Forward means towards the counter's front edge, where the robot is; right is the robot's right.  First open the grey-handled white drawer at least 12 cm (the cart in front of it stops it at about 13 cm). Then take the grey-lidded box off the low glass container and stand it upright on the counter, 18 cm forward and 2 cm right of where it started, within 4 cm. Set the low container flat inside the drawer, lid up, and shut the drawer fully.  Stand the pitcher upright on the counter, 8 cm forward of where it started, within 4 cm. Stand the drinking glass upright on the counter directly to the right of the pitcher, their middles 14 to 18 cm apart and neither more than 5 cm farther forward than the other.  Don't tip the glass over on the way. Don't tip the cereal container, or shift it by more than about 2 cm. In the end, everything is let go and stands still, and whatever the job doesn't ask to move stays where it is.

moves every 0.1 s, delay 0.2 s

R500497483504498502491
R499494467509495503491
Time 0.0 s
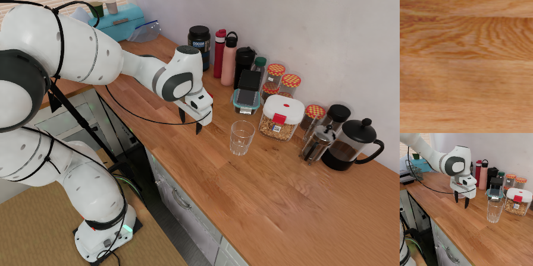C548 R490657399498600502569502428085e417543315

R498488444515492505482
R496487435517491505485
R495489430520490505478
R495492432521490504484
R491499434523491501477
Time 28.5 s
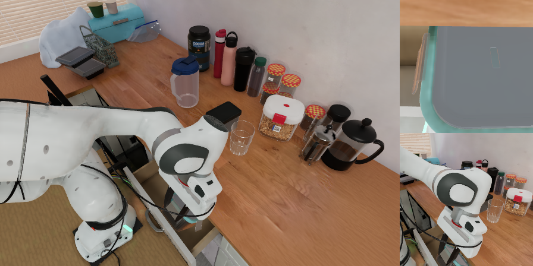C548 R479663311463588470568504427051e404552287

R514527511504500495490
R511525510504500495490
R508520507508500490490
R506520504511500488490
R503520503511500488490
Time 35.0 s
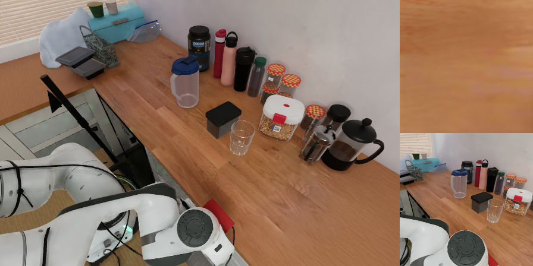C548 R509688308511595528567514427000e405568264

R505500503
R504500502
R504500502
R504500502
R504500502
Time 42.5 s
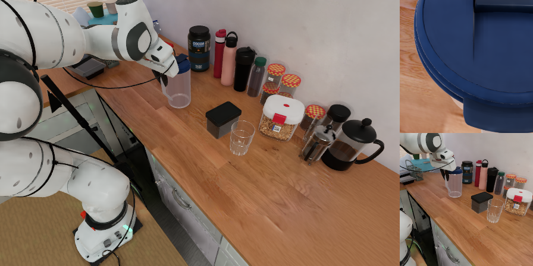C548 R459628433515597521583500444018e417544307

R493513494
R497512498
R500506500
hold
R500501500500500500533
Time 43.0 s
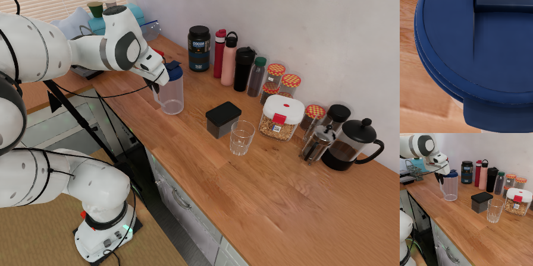C548 R453632427514597521583500444018e414546300

R500501500500500500533
R500501499500500500524
R500502499500500500505
hold
hold
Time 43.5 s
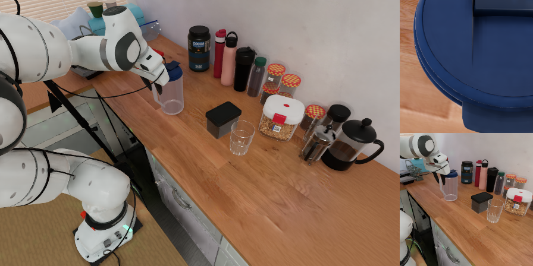C548 R453632427514597521583500444049e414546300

hold
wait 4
R495486492
R489473484
R492462472498503501500
R499463466497505503500
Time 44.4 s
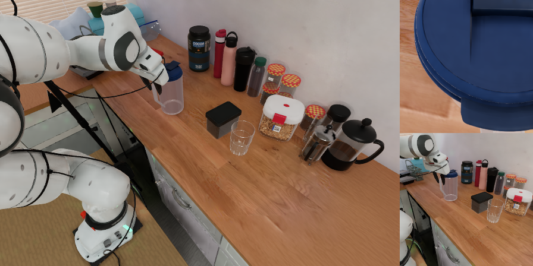C548 R452629426515596522583500444049e413547298

R519468460494509505500
R531471454492513507500
R544480455493511506500
R548488459495508505500
R553503465497505504500
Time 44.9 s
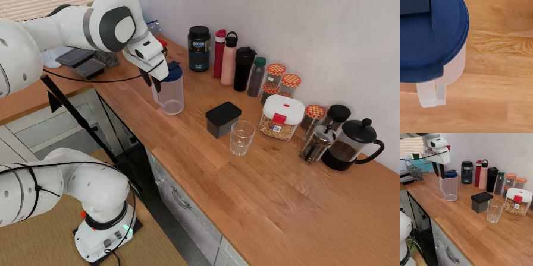C548 R460612405510599511572501431049e408552286

R556509470497501504500
R559514476498500503496
R560515478499500503500
R559515477500499502495
R559516476499499503500
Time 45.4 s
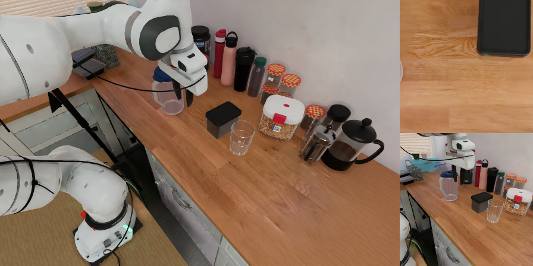C548 R489615388503600506568502426047e412549291

R560516477
R560515478499500503500
R559515477500500503495
R557514478500499503495
R545511484
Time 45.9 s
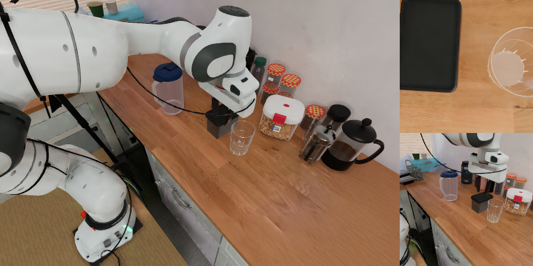C548 R521624375499600505568505427042e424545303

R532508490499500502500
R514502496e509500515
R505499499
R498498502
hold
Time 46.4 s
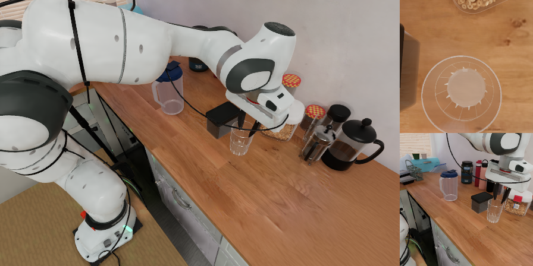C548 R539629369496600505568506427039e434544314

hold
hold
R512511506
R525523513
R527534513
R518534510
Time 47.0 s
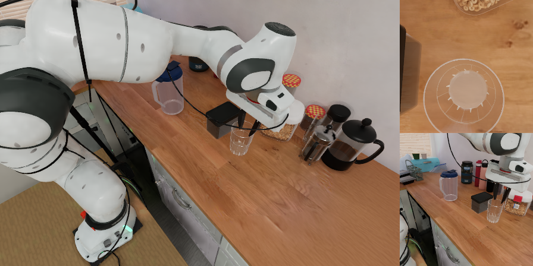C548 R541631370496600505568507427039e435544317

R506522504
R503515501
R501508501501500500461
R501503501501500500461
R501500500500499500477
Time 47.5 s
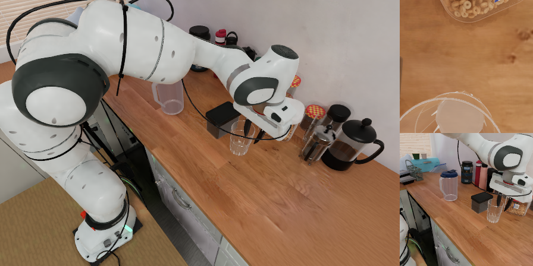C548 R547644374495600505568507427031e443545327

hold
hold
hold
R501489500
R501478500
R499480500
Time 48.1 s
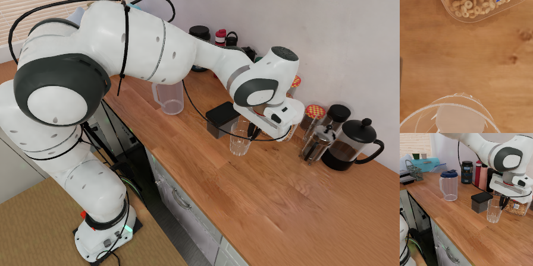C548 R547644374495600505568507427005e443546327

R498492500
R499503500
hold
R500497501
R500497500
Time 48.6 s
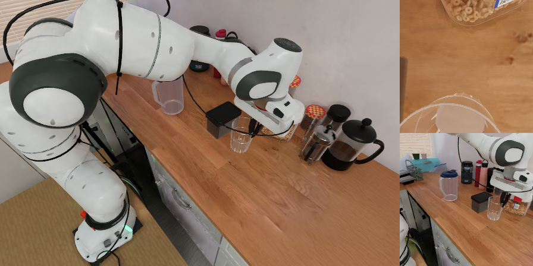C548 R547640374495600504568507427005e443545326

hold
hold
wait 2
R484500496
R468500492
R453499489
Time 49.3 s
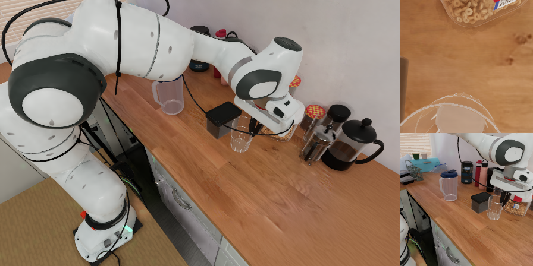C548 R546639374495600504568507427005e441545324

R451498489
R450500496
R450501502
R454501514
R457501522
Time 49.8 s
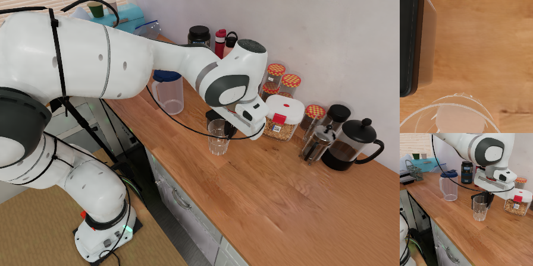C548 R523638370495600505568507427005e427544306

R462500533
R465500538
R472500543
R477501544
R488502545
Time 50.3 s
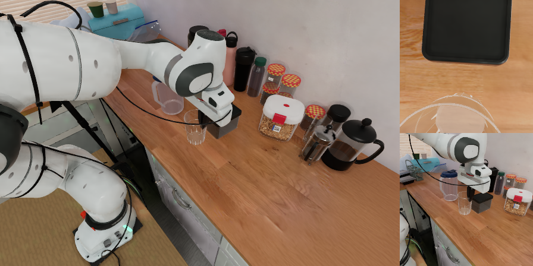C548 R501638384495600504568506427005e420545301

R497501545
R503507532
R502514519
R500515506
R500512504
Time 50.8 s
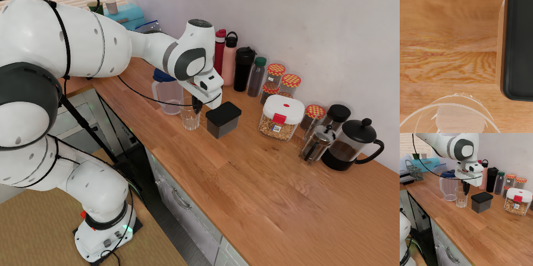C548 R496641404495600504568506427005e426543311

R499506502
R500502502
R500500501501500500534
R500500501501500500534
R499501501501500500523
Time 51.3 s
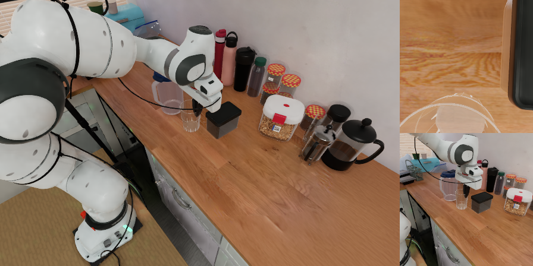C548 R497645405496600504568506427010e427543314

R499502500
hold
hold
hold
hold
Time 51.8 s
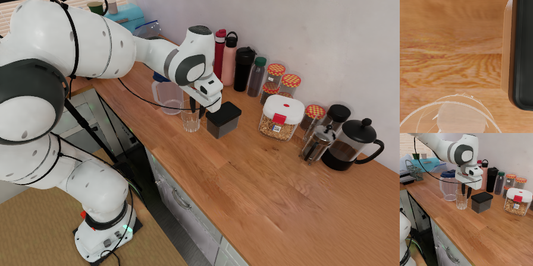C548 R497645405496600505568507427037e426543313

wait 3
R500485500
R500469500
R502458492498500500510
R504462485497501499510
R509465475497501498526
R511463469496500497522
R510464469496500498525
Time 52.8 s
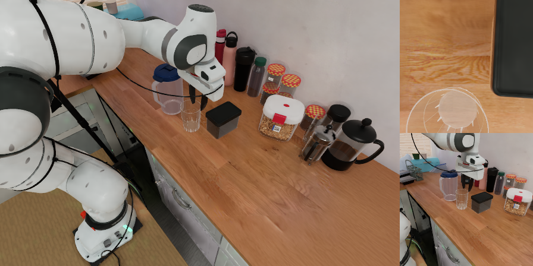C548 R498629402497600504568505427053e424544308

R509469474497500498516
R506485487498500499507
R502496495
R500502501
hold
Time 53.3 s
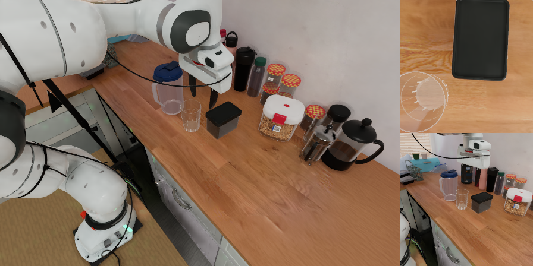C548 R502614390500600501568501427083e419545301

hold
hold
hold
hold
hold
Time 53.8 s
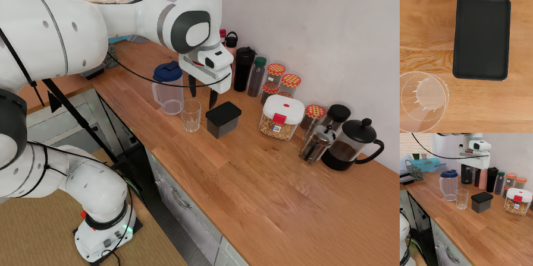C548 R502615390500600500568500427083e420545302

hold
hold
hold
hold
hold
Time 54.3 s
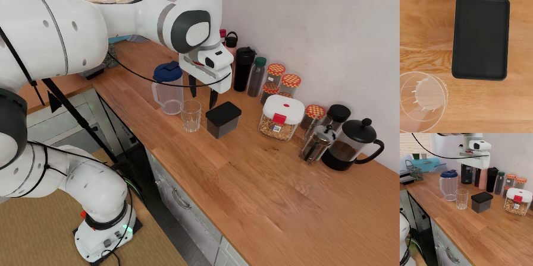C548 R502615390500600500568500427083e420545302

hold
hold
hold
hold
hold
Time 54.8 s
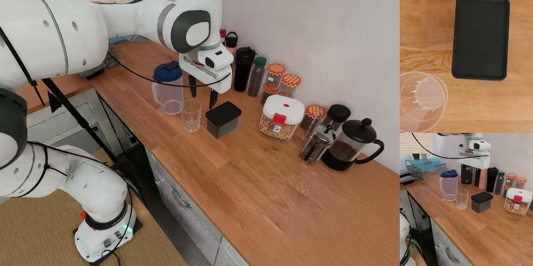C548 R502615390500600500568500427083e420545302

done
